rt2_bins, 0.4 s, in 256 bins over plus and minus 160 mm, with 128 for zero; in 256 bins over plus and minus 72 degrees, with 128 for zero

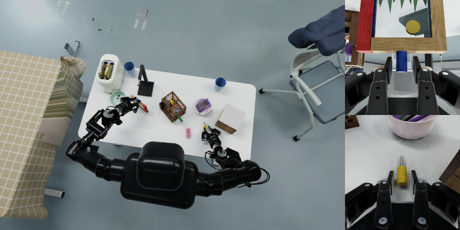R 358 -249 16, 74 35 -57, 43 -90 0, 30. L 449 238 148, 70 -42 -57, 51 86 -1, 34. Camera 10 -71 1444, 28 5 -96, 14 -99 -1

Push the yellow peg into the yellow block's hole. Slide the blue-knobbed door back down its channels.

0 128 128 128 128 128 128 246 128 128 128 128 128 128 245
